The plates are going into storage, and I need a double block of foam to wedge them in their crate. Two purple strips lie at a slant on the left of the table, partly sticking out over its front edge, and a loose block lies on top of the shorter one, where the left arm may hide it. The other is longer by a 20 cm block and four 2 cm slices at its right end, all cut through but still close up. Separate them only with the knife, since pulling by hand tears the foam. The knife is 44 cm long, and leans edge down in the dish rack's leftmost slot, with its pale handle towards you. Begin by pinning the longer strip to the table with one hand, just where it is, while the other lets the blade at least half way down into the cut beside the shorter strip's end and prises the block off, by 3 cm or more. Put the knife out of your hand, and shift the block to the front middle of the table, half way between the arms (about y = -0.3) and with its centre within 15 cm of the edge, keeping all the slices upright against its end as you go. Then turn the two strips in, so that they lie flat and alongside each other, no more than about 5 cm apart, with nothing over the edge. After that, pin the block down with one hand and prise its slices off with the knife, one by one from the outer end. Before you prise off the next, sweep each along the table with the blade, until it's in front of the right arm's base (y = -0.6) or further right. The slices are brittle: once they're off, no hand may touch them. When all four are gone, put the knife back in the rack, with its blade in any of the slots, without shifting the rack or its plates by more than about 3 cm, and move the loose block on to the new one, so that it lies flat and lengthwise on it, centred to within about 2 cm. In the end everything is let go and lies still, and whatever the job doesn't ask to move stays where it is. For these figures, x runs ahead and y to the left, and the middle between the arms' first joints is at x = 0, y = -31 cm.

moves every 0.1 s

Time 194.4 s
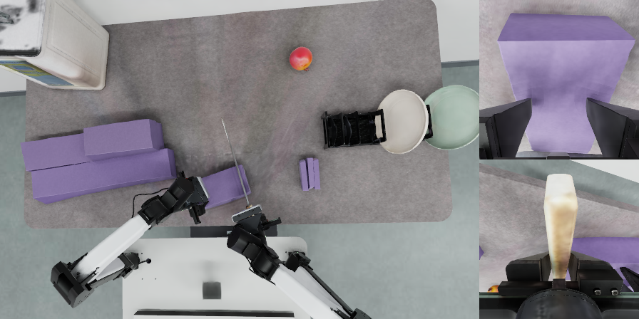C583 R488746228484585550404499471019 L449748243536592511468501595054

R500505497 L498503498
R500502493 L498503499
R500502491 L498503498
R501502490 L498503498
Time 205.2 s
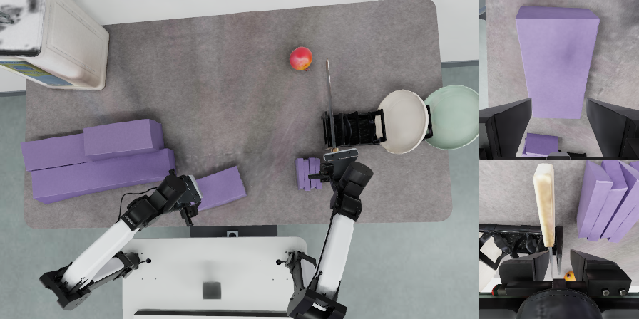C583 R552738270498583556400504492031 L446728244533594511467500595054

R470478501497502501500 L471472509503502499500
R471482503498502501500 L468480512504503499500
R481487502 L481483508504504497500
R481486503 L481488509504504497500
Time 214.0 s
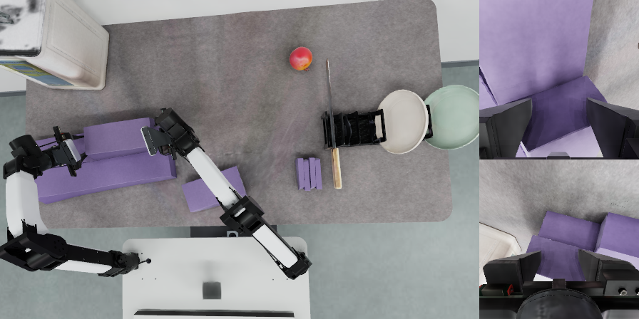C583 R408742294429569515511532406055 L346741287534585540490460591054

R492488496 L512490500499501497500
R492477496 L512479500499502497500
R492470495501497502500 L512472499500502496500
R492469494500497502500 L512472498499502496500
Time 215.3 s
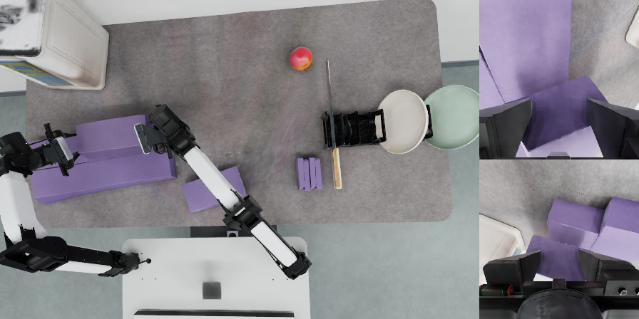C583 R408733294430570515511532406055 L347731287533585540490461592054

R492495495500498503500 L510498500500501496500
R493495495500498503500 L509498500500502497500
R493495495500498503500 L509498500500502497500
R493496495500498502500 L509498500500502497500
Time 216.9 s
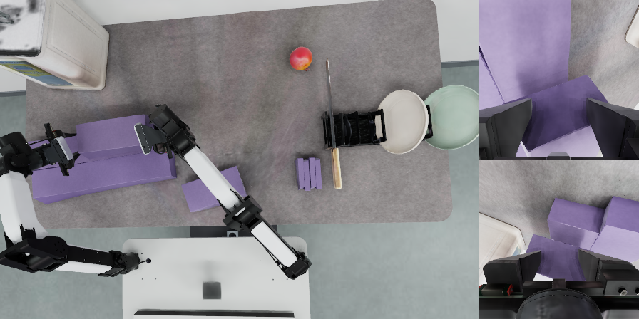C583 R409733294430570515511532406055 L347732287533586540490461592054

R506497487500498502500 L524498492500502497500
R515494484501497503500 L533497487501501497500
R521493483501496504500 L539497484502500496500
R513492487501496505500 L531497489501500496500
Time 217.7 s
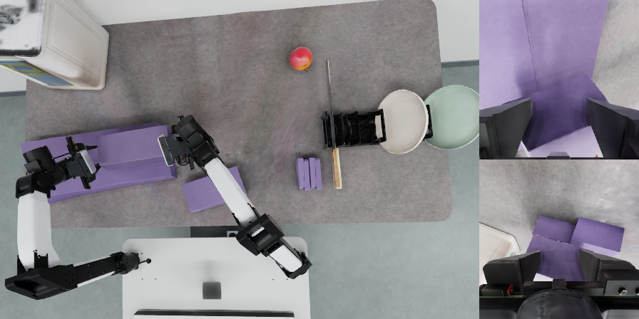C583 R427734285432571515513532406055 L366731276532586540488462592054

R517492480500494506500 L535498485501500496500
R513491483500494505500 L531497489501500496500
R513490484500495506500 L531496489502500496500
R517491479500494506500 L535497485502500497500
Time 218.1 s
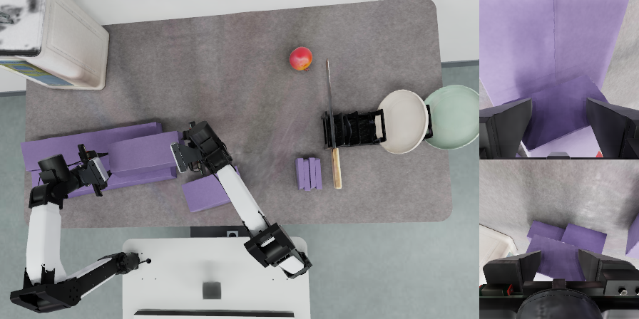C583 R437734280431571514514532406055 L376732270531586540486462592054

R513491482499494506500 L531496489502500496500
R513490483499494506500 L531496490503500496500
R518492479499494506500 L536496487503500496500
R513491481499495506500 L532494491503501496500
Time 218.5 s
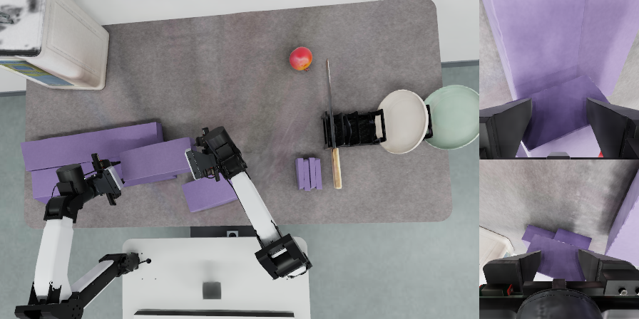C583 R446734275431571513516533407055 L386732263529587540484463592054

R513490481499494506500 L532494492503501495500
R517492478498494506500 L536494489503501495500
R514492480497494507500 L532493492504501495500
R514492479497494507500 L532493493504501495500
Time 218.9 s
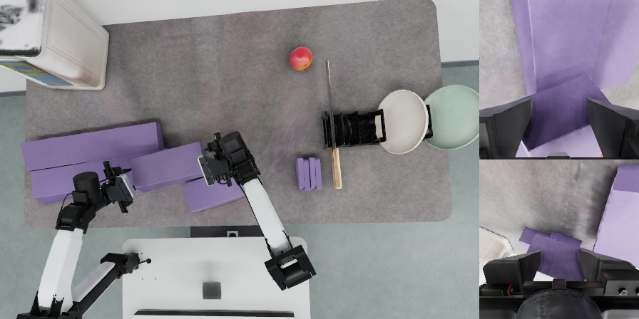C583 R455733271431571513517534407055 L395733257528588539482464592054

R518492476497494506500 L537493491505501495500
R514491479497494506500 L532491495505501495500
R514492478497494507500 L533491495505501495500
R519494475497494507500 L538491492505501495500
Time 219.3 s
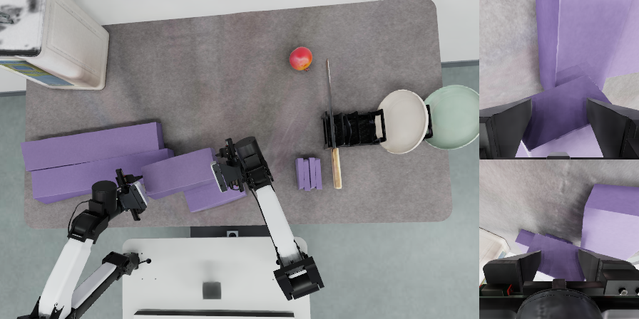C583 R465733266431571512519534408055 L405734251526588539482465592054

R514493477497494507500 L533490496506501494500
R514492478497494507500 L533489497506500494500
R519493475496494507500 L538489495507500494500
R515493477495495507500 L535488498507501493500
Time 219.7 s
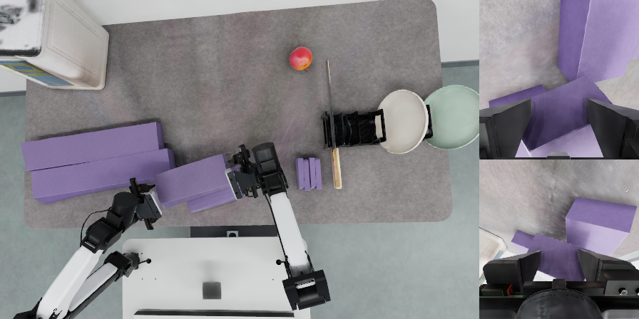C583 R474733261431571511521535409055 L414735244525589538482465592054

R515494476495495507500 L535487499507500493500
R520494473495495507500 L540486498508499493500
R516494475495495507500 L535486501507499493500
R511499477495496507500 L531490505508498492500
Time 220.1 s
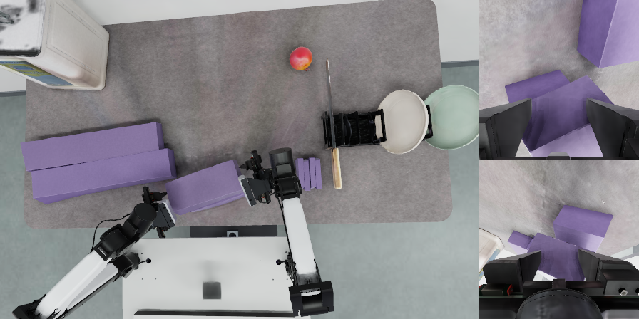C583 R483732257430571510524536410055 L423736238524590537482466592054

R512505477494496507500 L532494506509497492500
R507511480494497507500 L527499510509498492500
R499513484494498507500 L519501516509498492500
R495510488495499506500 L514498520510498492500
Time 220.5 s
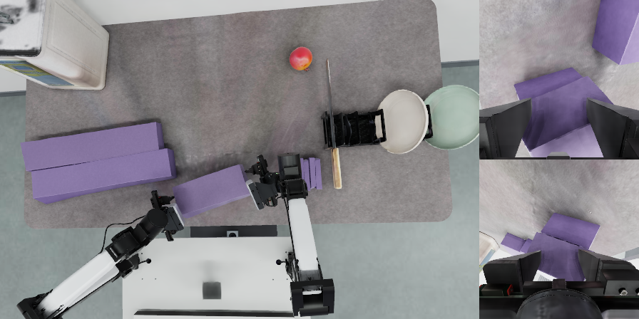C583 R487738254430571508526536410055 L427741235524589538481466592054

R495506490495499506500 L515496519509499492500
R495501490495499506500 L514494516508500492500
R495498490495499506500 L514493514506500492500
R501496491495499506500 L507491511506500493500
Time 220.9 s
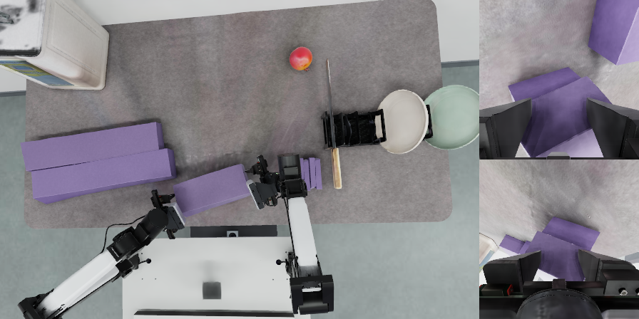C583 R487740254429570508526537411055 L427742237525588541480463591054

R507495493494499506500 L501491509505500493500
R514494496494500505500 L493490506505501494500
R520495497495500503500 L487488508506499496500
R524481497495501499500 L481470510508497499500
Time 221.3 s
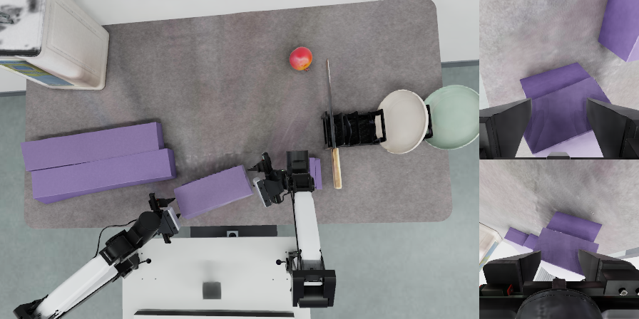C583 R490736256424564506524538411055 L426740233533587537482467593054

R526467497495501497500 L476455512508495502500
R524457495495501497500 L476445513508495502500
R523457492493501497500 L476445511507495503500
R517476489492501497500 L481466512507495503500
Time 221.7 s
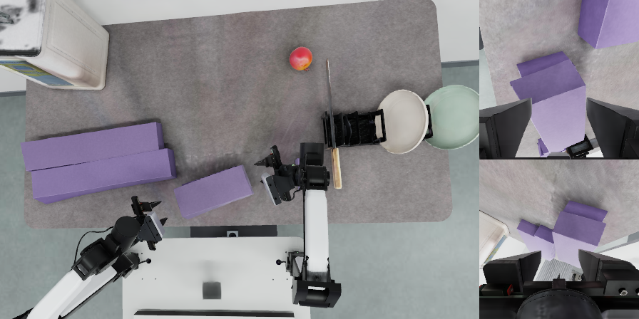C583 R495719259424564508525540412055 L421722232535586538482466592054

R511496488492501497500 L486485513507494503500
R509506489493502497500 L489495515507494503500
R509505491494502496500 L491494517507494503500
R509506491494502497500 L492493517508494502500
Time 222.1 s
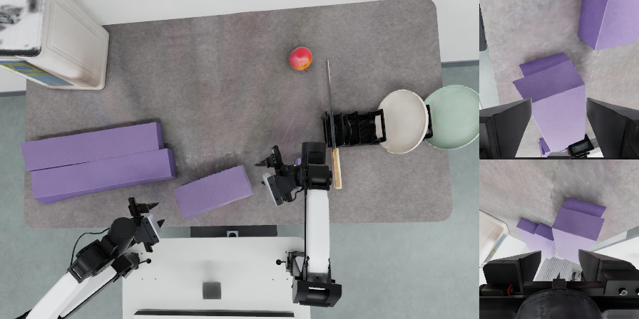C583 R496718258423564506525538411055 L420721231534586537482467593054

R509506491494502497500 L492492517508494502500
R507505493496501497500 L493493515507495502500
R504504496497500497500 L495496510505497501500
R503502498 L497497505503498501500
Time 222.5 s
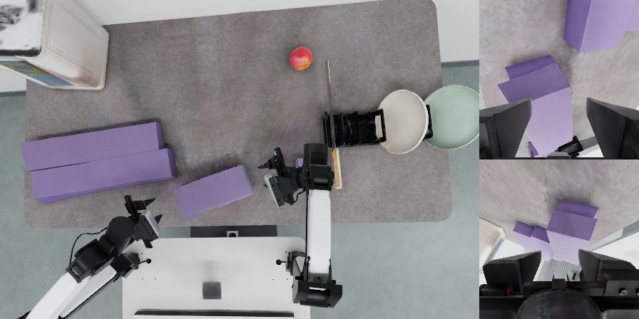C583 R498719256425566504525533409055 L418720235531584544479461590054

R502501499 L499499503
hold
hold
hold
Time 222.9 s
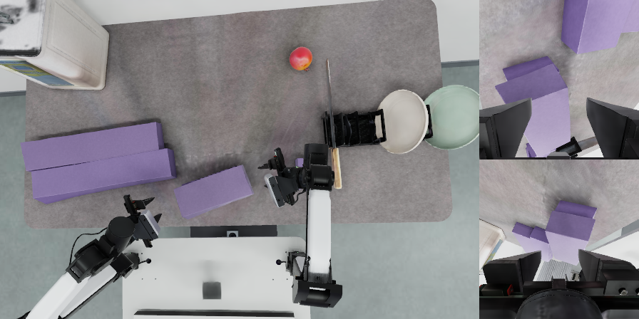C583 R498719256426567504525533409055 L418720235530584545479460589054

hold
hold
hold
hold
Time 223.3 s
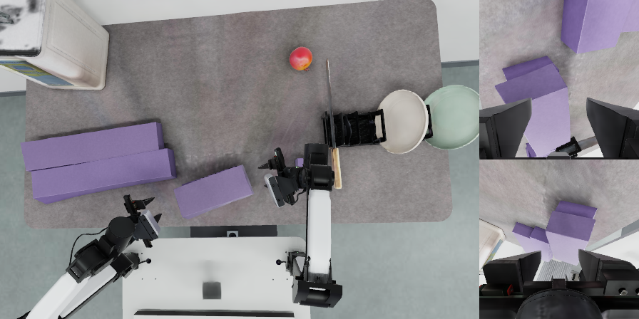C583 R498719256426567504525533409055 L418719235530584545479460589054

hold
hold
hold
hold
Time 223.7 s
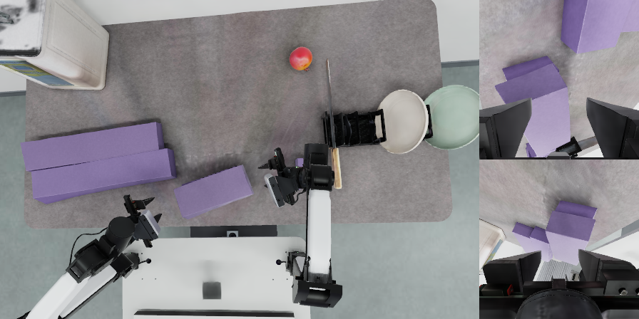C583 R498719256426567504525533409055 L418719235530584545479460589054

hold
hold
hold
hold
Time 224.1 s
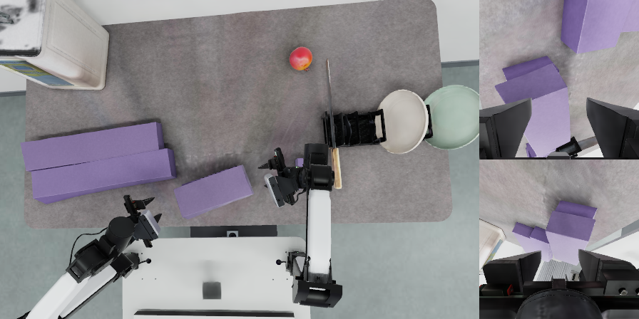C583 R498719256426567504525533409055 L418719235530584545479460589054

done
